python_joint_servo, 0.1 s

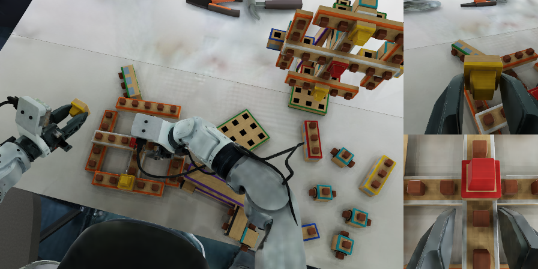R joints -85 -8 78 40 50 26 37, 293 139 36, -4 64 -76, 100 6 0, 41. L joints 26 75 24 -14 -72 11 -18, 297 284 135, 89 -30 -33, -31 -95 1, 30. Camera 90 -33 687, 37 9 -92, 24 -97 0
right.servo_j([-1.485, -0.137, 1.368, 0.702, 0.878, 0.455, 0.651])
right.gripper.move(0.041)
left.servo_j([0.456, 1.306, 0.427, -0.250, -1.248, 0.186, -0.307])
left.gripper.move(0.030)

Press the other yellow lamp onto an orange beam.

right.servo_j([-1.475, -0.136, 1.373, 0.712, 0.875, 0.445, 0.658])
right.gripper.move(0.000)
left.gripper.move(0.000)
